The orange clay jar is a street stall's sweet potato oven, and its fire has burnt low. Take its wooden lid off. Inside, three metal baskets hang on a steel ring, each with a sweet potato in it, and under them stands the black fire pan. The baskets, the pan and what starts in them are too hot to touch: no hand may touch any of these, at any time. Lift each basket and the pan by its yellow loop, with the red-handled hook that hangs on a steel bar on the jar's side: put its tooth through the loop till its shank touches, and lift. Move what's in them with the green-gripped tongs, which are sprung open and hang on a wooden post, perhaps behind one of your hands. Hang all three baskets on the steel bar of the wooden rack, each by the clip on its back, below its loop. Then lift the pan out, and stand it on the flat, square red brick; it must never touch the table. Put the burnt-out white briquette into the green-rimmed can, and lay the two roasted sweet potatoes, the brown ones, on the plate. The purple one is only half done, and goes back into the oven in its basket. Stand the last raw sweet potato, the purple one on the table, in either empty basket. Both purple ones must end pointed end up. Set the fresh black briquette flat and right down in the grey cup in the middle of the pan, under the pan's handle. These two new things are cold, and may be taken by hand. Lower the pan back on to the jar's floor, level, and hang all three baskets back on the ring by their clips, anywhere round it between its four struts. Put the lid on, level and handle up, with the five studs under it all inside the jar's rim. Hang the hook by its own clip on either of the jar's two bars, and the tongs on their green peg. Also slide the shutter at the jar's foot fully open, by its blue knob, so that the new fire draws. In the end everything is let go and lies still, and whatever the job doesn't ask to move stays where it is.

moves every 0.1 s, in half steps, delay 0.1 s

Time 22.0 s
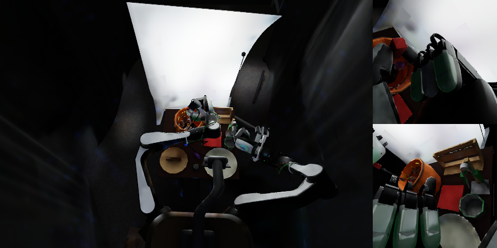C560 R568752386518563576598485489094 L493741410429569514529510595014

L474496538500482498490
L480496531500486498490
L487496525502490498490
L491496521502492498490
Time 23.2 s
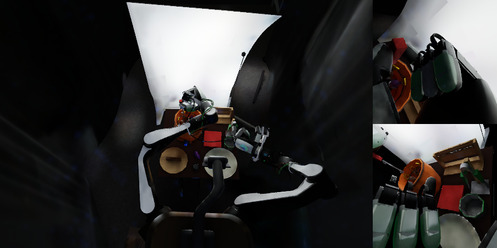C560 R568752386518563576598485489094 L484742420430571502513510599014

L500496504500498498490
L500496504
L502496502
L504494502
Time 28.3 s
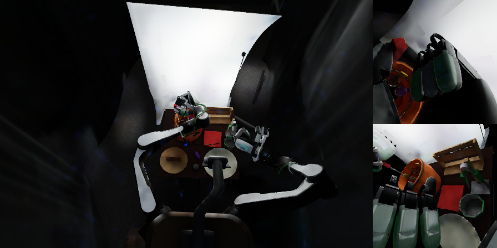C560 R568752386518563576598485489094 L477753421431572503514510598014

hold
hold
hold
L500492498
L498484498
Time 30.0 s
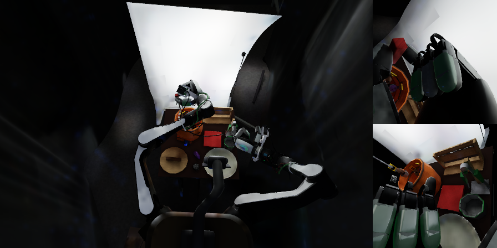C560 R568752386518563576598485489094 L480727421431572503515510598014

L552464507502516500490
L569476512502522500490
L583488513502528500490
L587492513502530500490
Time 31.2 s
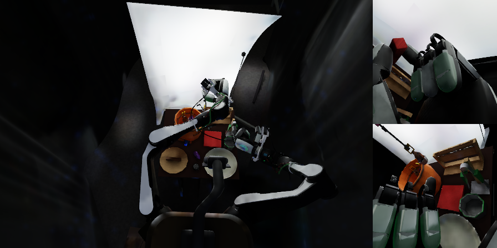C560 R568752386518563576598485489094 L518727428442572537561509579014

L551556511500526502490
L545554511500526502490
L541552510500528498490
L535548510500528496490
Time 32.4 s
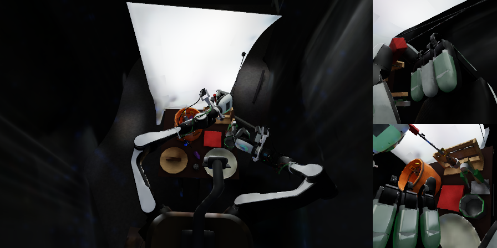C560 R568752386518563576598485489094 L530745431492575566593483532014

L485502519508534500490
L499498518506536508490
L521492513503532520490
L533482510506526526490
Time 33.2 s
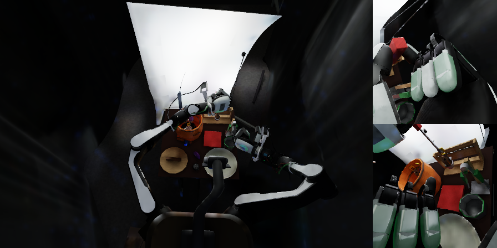C560 R568752386518563576598485489094 L535744434502573569600499498014

L530490500503508512490
L524492499500506508490
L520496501500504508490
L520500503500504508490
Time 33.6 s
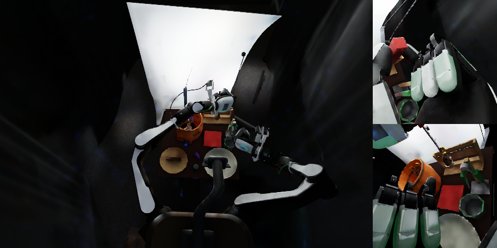C560 R568752386518563576598485489094 L539744434500572569600506494014

L516498501
L512500501
L508500502
L504502504
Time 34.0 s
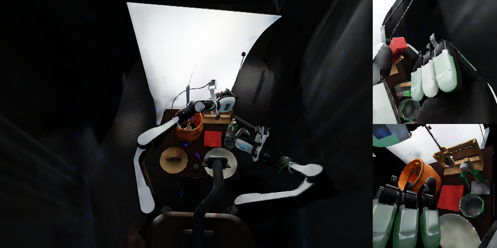C560 R568752386518563576598485489094 L540744435499572569599509493014

L504502502
L504502502
L504500500
L504500500
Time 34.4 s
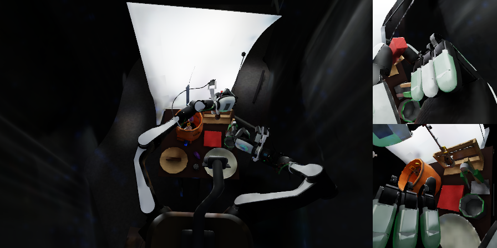C560 R568752386518563576598485489094 L540744435499572569599509493014

L504500500
hold
hold
hold
hold
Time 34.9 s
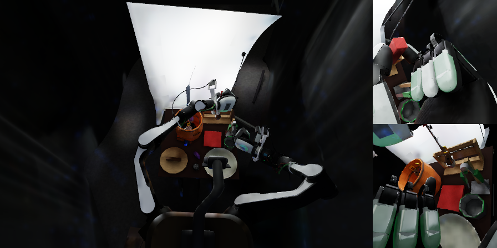C560 R568752386518563576598485489094 L541744435499572569599509493014

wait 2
L491510515500500494490
L484520529497498490490
L479524525496494492490
L487518521
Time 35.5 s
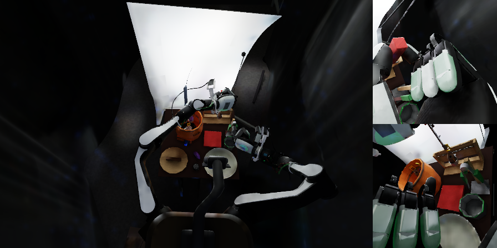C560 R568752386518563576598485489094 L539747438502572569600504493014

L495512520
L501512514
L502518508
L502522502
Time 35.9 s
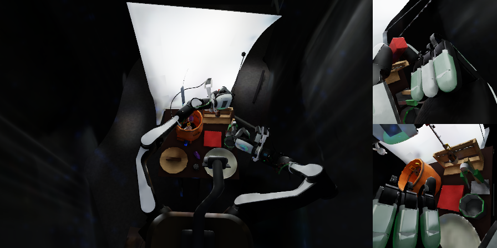C560 R568752386518563576598485489094 L538749442502572569600503494014

L502520500
L500512500
L500512500
L500512500
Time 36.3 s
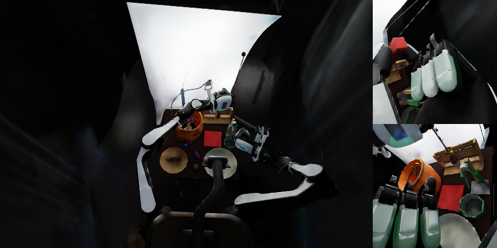C560 R568752386518563576598485489094 L538752442502572569600503494014

L500516498
L498514498
L498510498
L498508500
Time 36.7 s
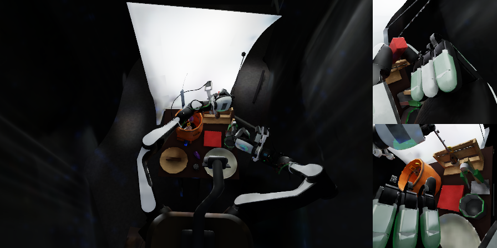C560 R568752386518563576598485489094 L538754442502572569600503494014

L498506500
L500508500
L500506500
L498504500
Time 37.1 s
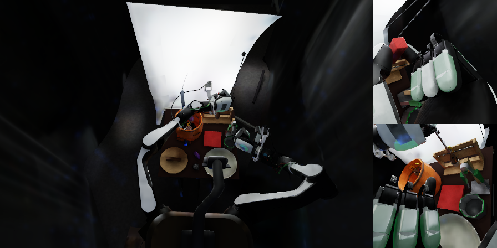C560 R568752386518563576598485489094 L539754442502572569600503494014

hold
hold
L498502492
L495502486
L499498480
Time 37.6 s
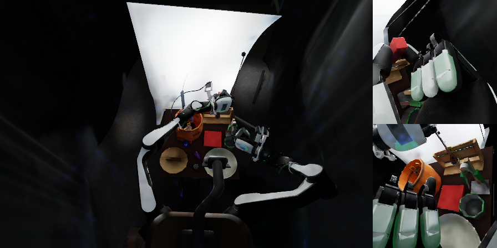C560 R568752386518563576598485489094 L539754440502572569600503493014

L495494480
L495470478
L494446474502500498490
L469444478509496489490
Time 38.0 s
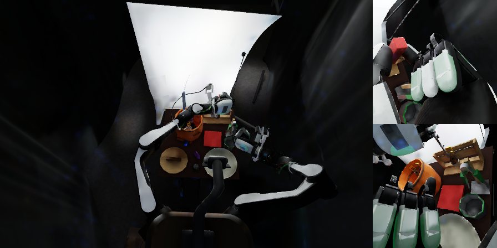C560 R568752386518563576598485489094 L539751435502573568600503494014

L439458480511490483490
L421482485507488486490
L409494489507482488490
L407498489505478488490
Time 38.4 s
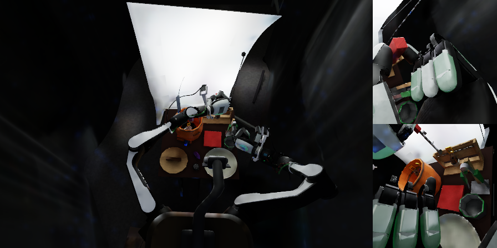C560 R568752386518563576598485489094 L530744432505567574600493500014

L407500483505478488490
L435502488502486492490
L433504486496480494490
L425500484500472498490
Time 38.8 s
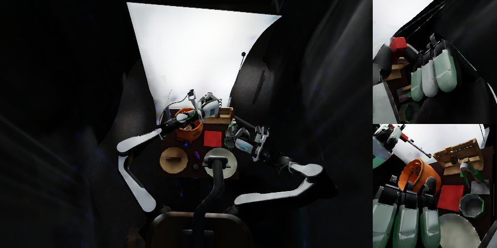C560 R568752386518563576598485489094 L517744429500566575598487512014

L435496480502474500490
L433494486494470506490
L427492488486466509490
L425494490479464511490
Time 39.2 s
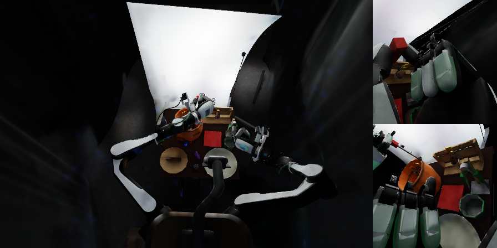C560 R568752386518563576598485489094 L505743427483566574595490531014

L428494496477468515490
L440504504479476517490
L450516507479480517490
L468534504488488509490
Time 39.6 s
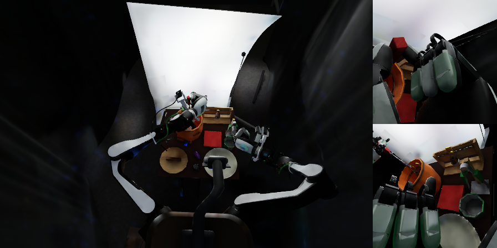C560 R568752386518563576598485489094 L492744427462572558588508548014

L486540499496494502490
L498540494
L498536494
L500520496
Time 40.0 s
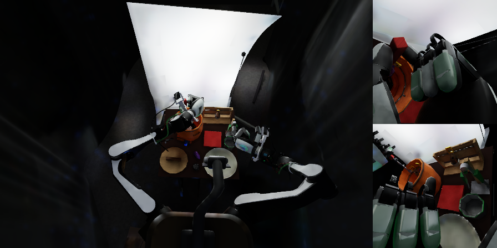C560 R568752386518563576598485489094 L490751426460573556586510550014

L500514500
L500514502
L502516502
L500512500
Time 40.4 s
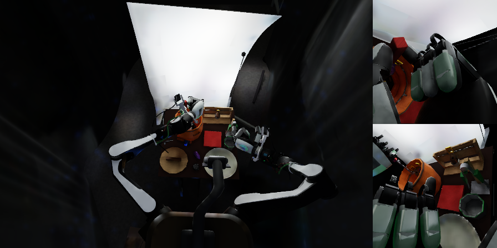C560 R568752386518563576598485489094 L490754426460573556586509550014

L498504506
L497498510
L495494510
L498492508
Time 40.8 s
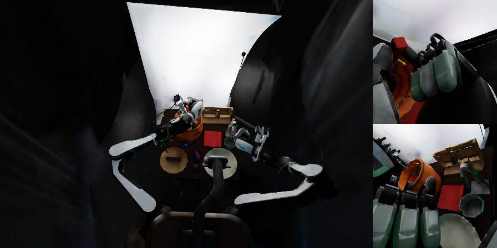C560 R568752386518563576598485489094 L489755428459573555586510550014

L500492506
L500496506
L502496504
L502498502
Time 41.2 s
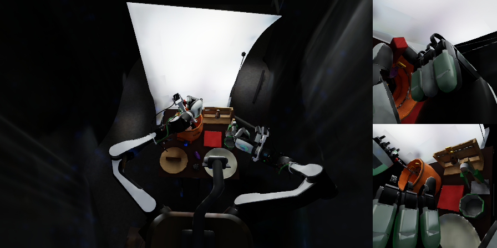C560 R568752386518563576598485489094 L488754428459573555586510550014

hold
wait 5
L498500504
L494502508502500498490
L491502511
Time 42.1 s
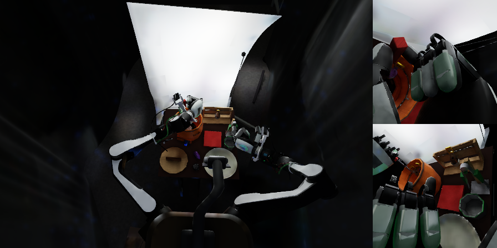C560 R568752386518563576598485489094 L489754429460572556586509550014

L489504513
L489504513
L489504513
L491502513
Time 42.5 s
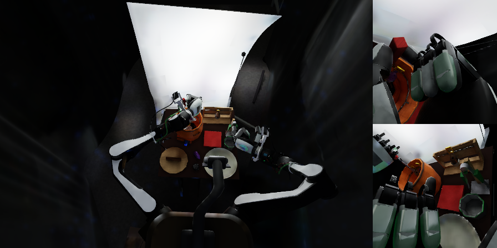C560 R568752386518563576598485489094 L487754432461572557586508550014

L491500513
L492500508
L494500506
L498500504
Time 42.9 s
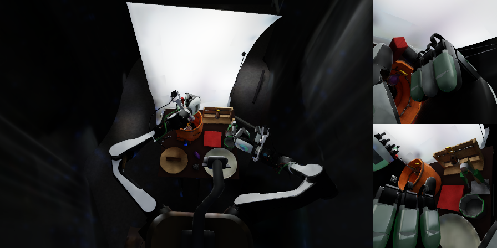C560 R568752386518563576598485489094 L486754433460572556586509550014

L498500504
hold
hold
hold
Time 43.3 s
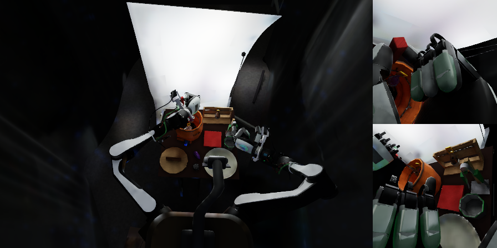C560 R568752386518563576598485489094 L486754434460572556586508550014

hold
L496490500
L492482500
L492476500
L494474500
L502472492
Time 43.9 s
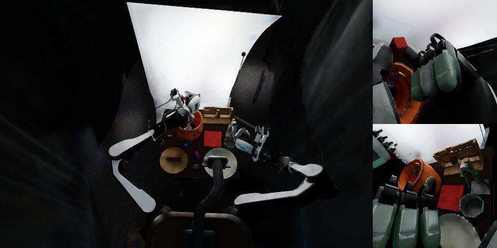C560 R568752386518563576598485489094 L485751434460572556586509550014

L507470484
L511468479
L509466481
L507452490
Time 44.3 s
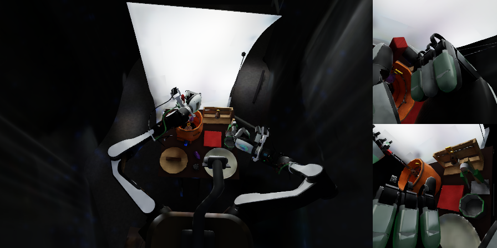C560 R568752386518563576598485489094 L487745431460573556586509550014

L506438496
L504424500
L504418500
L510426499
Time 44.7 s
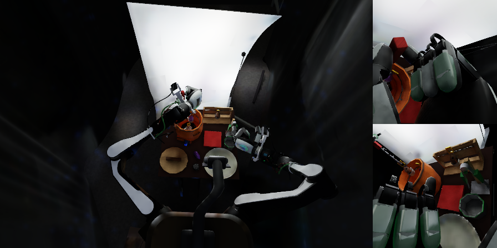C560 R568752386518563576598485489094 L487733430460573556586509550014

L516436499504500498490
L536454496
L554464495500504500490
L574478494
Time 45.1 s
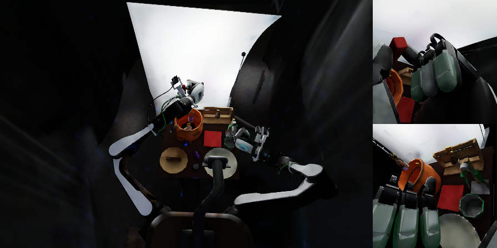C560 R568752386518563576598485489094 L491724430460573556586508550014

L586484491
L578490491
L582498489502506502490
L582502489
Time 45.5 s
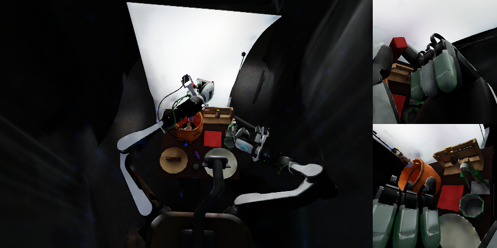C560 R568752386518563576598485489094 L504722429461573556587507550014

L578504489
L578516489
L578530491
L558528493
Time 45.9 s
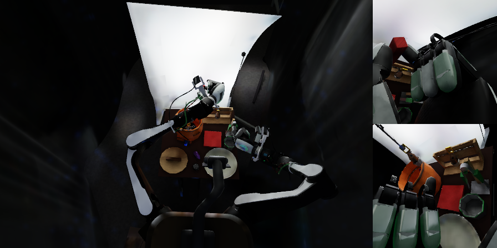C560 R568752386518563576598485489094 L517724428462573557587507550014

L546544493
L538556498
L528554500
L518556501498500500490
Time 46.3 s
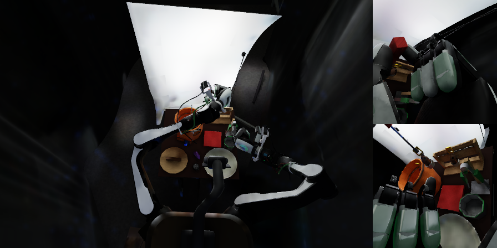C560 R568752386518563576598485489094 L524734427462573557587507549014

L512554503
L498540506502504496490
L488530507501506490490
L476520505505510482490
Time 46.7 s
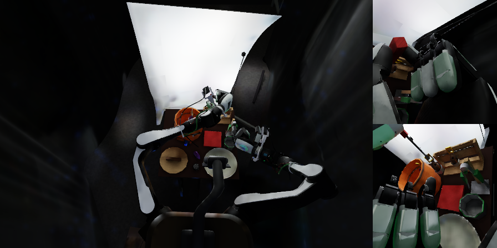C560 R568752386518563576598485489094 L527742427467575558589504546014

L463518510509512479490
L453520511509516477490
L449522513509520475490
L455514519509526481490
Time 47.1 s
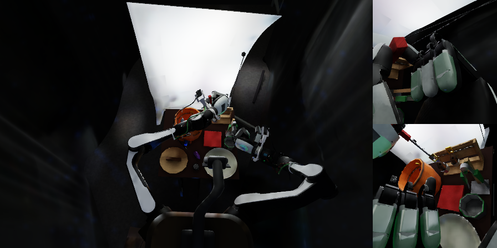C560 R568752386518563576598485489094 L523745428489576564592484535014

L459508524512532491490
L479500525506534502490
L495496524505534512490
L513488523508532528490
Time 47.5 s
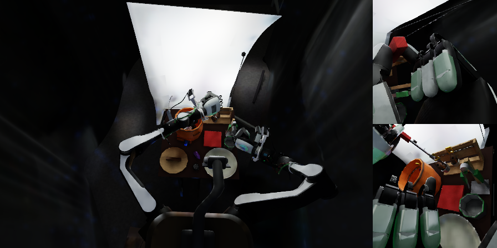C560 R568752386518563576598485489094 L520746431506573568598482512014

L523482519506526528490
L529480512505518518490
L530484506503512514490
L526492502501510516490
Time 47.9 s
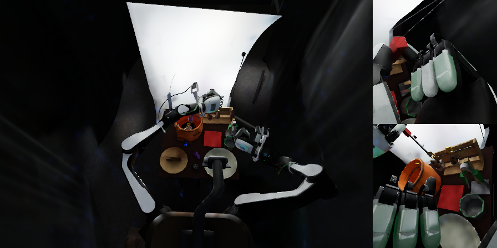C560 R568752386518563576598485489094 L524744434503573568600497498014

L524492503501508514490
L522490505501506512490
L518494507502506508490
L514498507502504506490
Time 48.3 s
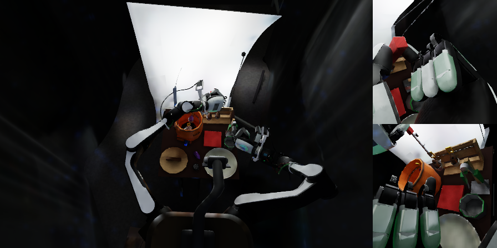C560 R568752386518563576598485489094 L527743434500572569600506493014

L506504506
L504504506
L502504504
L500504502
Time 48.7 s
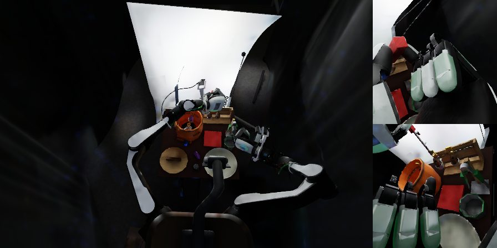C560 R568752386518563576598485489094 L528744435499572569599508493014

hold
hold
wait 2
L497510516500500496490
L496520530498500494490
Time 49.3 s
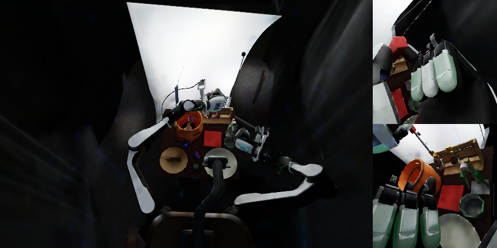C560 R568752386518563576598485489094 L528744436501572570599507492014

L493520524
L495516520
L505510516
L507514512
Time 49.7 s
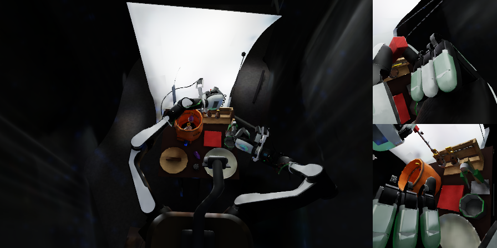C560 R568752386518563576598485489094 L527747441501573569600505493014

L504518508
L502520502
L502520500
L500512500
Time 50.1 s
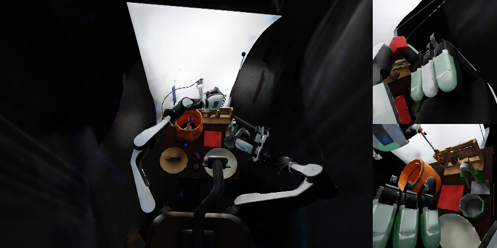C560 R568752386518563576598485489094 L527751442501573568600505492014

L500512500
L500514500
L498516498498500502490
L498512498
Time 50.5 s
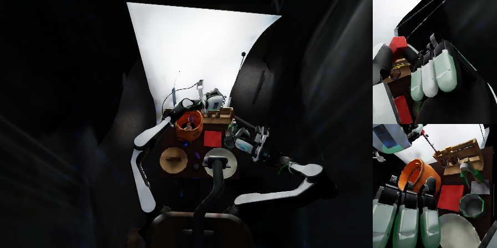C560 R568752386518563576598485489094 L527753442501573568600505492014

L500508500
L500508500
L500508500
L500506500
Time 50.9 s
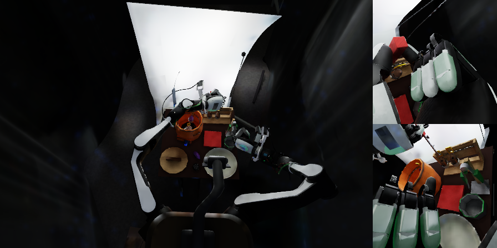C560 R568752386518563576598485489094 L527754442501573568600506492014

L500504500
hold
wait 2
L500502492
L497502486
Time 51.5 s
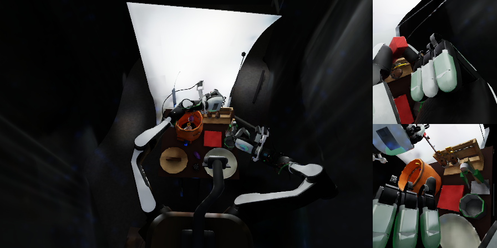C560 R568752386518563576598485489094 L527754442501573568600506493014

L499494480
L497486478500498498490
L493460478
L490440475502500498490
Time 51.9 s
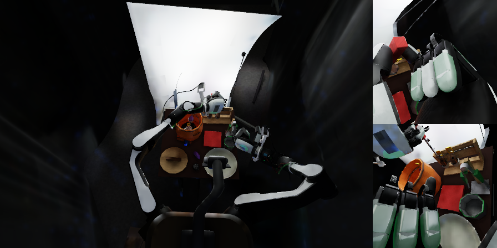C560 R568752386518563576598485489094 L528753437501575567600506493014

L467436478504510502490
L443446483502516504490
L438468494500510504490
L424482498500510502490
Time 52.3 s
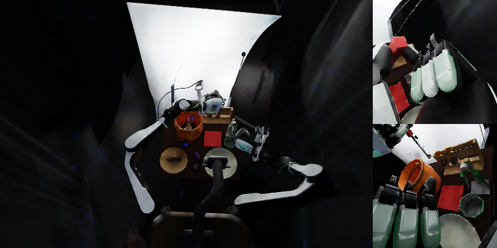C560 R568752386518563576598485489094 L522743433505574567599507485014

L419490493500516500490
L411494487496520500490
L432498496496510500490
L430508498498508500490
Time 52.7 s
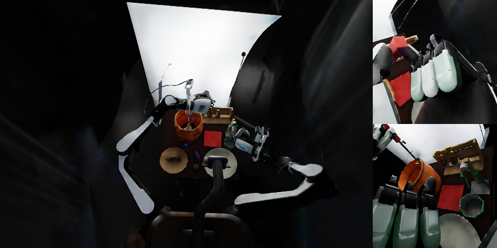C560 R568752386518563576598485489094 L510741430513574566596508473014

L427518488500514500490
L431524482498516500490
L443540491
L462548498
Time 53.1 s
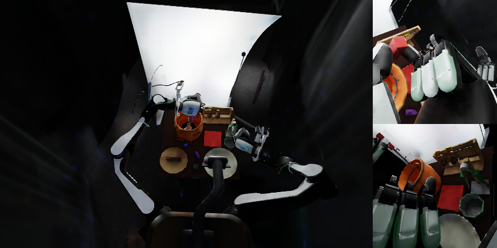C560 R568752386518563576598485489094 L500744428520573566593508463014

L480548495
L492534492
L496526494
L498522498
